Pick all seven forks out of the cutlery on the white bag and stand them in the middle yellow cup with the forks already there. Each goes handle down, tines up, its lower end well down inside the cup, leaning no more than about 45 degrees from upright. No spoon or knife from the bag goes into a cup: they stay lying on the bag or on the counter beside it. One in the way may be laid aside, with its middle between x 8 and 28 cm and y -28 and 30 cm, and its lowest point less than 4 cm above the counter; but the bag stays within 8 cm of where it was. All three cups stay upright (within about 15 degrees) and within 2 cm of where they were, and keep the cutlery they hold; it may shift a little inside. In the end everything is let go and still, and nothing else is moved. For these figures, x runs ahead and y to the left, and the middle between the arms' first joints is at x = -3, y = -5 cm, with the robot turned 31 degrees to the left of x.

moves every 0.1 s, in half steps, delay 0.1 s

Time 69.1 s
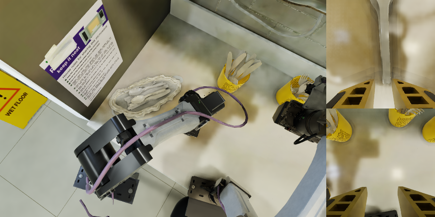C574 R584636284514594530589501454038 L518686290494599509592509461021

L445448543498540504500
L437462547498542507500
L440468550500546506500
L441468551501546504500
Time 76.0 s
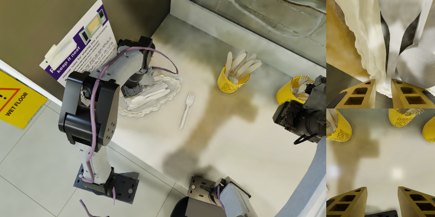C574 R584636284514594529589501454038 L465687323465593494538508408018

hold
hold
hold
hold
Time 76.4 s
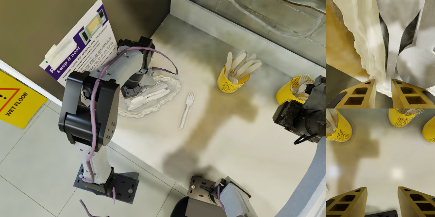C574 R584636284514594529589501454038 L465687322465593493538507408018

hold
L503490500502500496500
L503480500503502492500
L512466508506502483500
L522452515508504476500
L533452521511504474500
L538454530514504474500
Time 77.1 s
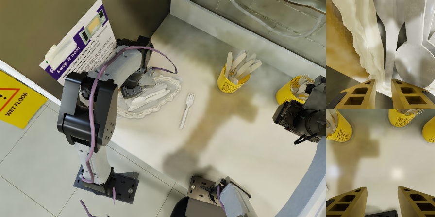C574 R584636284514594529589501454038 L466686322469595491538504408018

L537460531515504478500
L534466528513502482500
L530468527513502485500
L527470527512502486500
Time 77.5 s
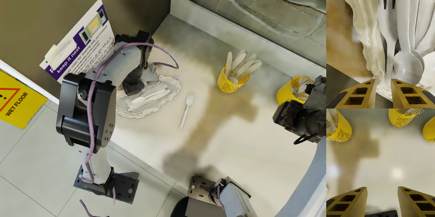C574 R584636284514594529589501454038 L470684324477597493538502408018

L526472525512502486500
L529474525512502486500
L526478522512504489500
L522480521510504491500
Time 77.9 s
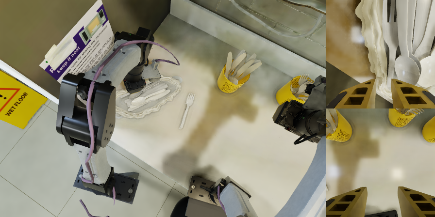C574 R584636284514594529589501454038 L472683326481598494539502408018

L518482519510504493500
L513482520510502493500
L512482519510502493500
L512482519510502493500
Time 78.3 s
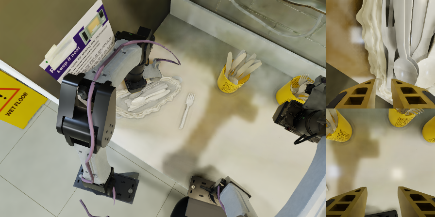C574 R584636284514594529589501454038 L473682326482598495538502408018

L511484517509502495500
L508486514509502498500
L507488510509502498500
L503490506506502497500
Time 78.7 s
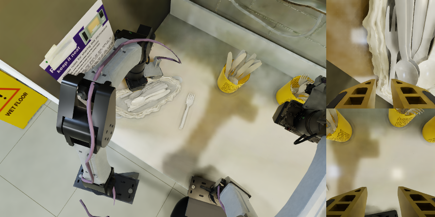C574 R584636284514594529589501454038 L474681327484599497538503407018

L500492503
L500494500
hold
L497502497
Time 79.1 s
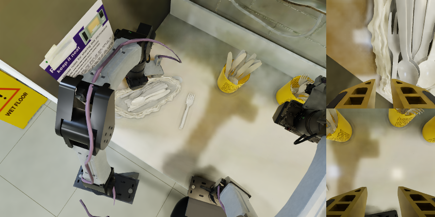C574 R584636284514594529589501454038 L475680328485599500537505407018

L497504497
L497502497
L499502496
L499502496
L499502496
L499502496
L499502496
L499502499
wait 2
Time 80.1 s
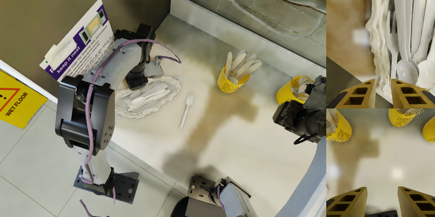C574 R584636284514594529589501454038 L475680328485599499537505407018

hold
L507504499499498501493
L513510496496498501493
L520516495493498501491
L527522494491498502495
L520528495491496502500
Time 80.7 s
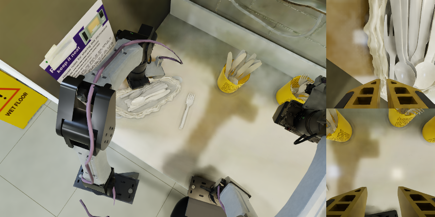C574 R584636284514594529589501454038 L476680328485599499536505407005

L513534496491496502500
L503534497493496501500
L501534499494496503500
L500534500496496501500
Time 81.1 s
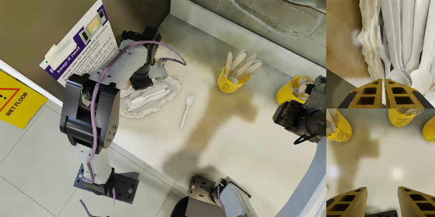C574 R584636284514594529589501454038 L478682327485599498536503407003

L500536497494496503500
L500534497494496503500
L500532497494496503500
L500530497494496503500
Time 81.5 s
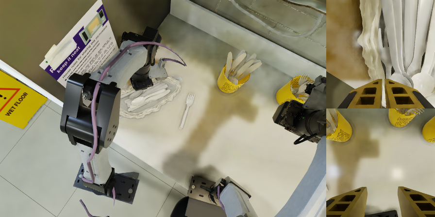C574 R584636284514594529589501454038 L479683327485599498536504407003

L499530496494496503500
L500528494493496504506
L500528492493496504506
L500526489493496504507
